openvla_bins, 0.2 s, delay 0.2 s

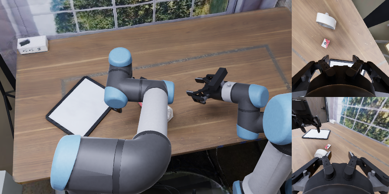R 195 -42 1285, -67 -14 73, 56 -74 38, 61. L -85 21 1288, 0 53 85, -45 75 -47, 85. Camera 1238, 0 -53 -85

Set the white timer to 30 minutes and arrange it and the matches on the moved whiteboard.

129 128 128 128 128 129 184 159 130 130 128 136 140 254
